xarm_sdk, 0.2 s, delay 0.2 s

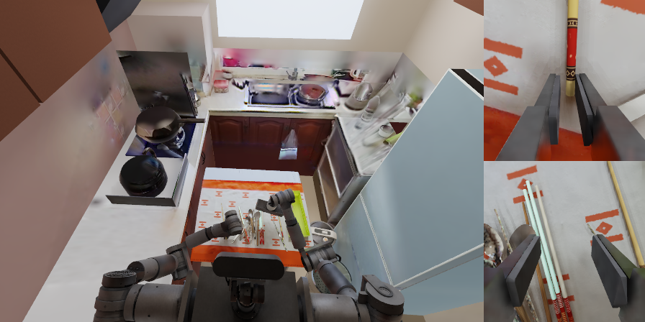R 541 -114 82, 32 1 -95, -22 -97 -8, 36. L 403 122 18, 5 13 -99, 25 -96 -12, 10. Camera -110 5 1261, 66 3 -75, 5 -100 0
right.set_servo_cartesian([541.0, -113.6, 82.0, -174.9, -18.3, -14.6])
right.set_gripper_position(383)
left.set_servo_cartesian([403.3, 121.5, 17.7, -173.3, -4.5, 14.2])
left.set_gripper_position(108)

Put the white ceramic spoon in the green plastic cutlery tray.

right.set_servo_cartesian([467.2, -17.8, 84.8, -173.4, -9.0, -25.6])
right.set_gripper_position(387)
left.set_servo_cartesian([429.6, 168.5, 76.8, -176.4, -6.8, 8.5])
left.set_gripper_position(383)
